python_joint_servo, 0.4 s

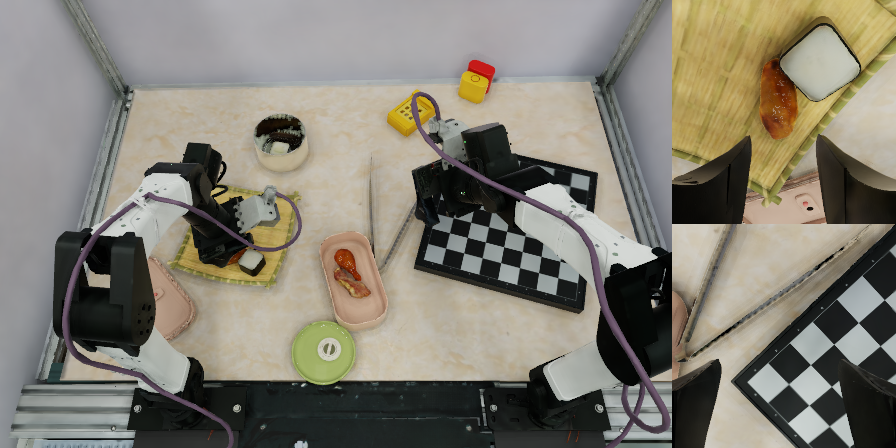R joints 21 86 60 -23 -9 -2, 344 -145 126, 54 39 -75, 47 -88 -11, 86. L joints -6 94 62 -54 14 67, 280 268 60, 4 -25 -97, -96 -28 3, 48. Camera -160 15 960, 48 3 -88, 1 -100 -4
right.servo_j([0.370, 1.496, 1.045, -0.404, -0.155, -0.031])
right.gripper.move(0.086)
left.servo_j([-0.108, 1.639, 1.082, -0.938, 0.243, 1.168])
left.gripper.move(0.048)

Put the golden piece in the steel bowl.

left.servo_j([-0.121, 1.647, 1.039, -0.849, 0.228, 1.109])
left.gripper.move(0.047)
